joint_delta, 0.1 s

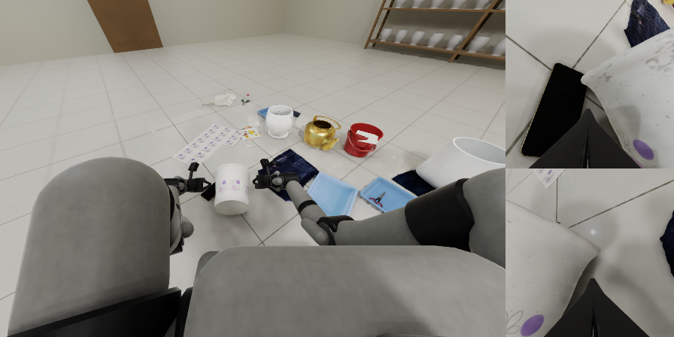R joints -6 -12 -7 -64 -1 34 -29, 599 56 87, 47 65 -60, 44 -76 -47, 0. L joints -12 12 21 -58 -8 29 -63, 582 288 85, 53 -59 -61, -35 -80 48, 0. Torso joints 11. Base. Camera 63 61 742, 69 0 -72, 0 -100 0

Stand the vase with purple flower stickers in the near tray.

R496485506532487485501500 L505490500484499500507500 B500500500
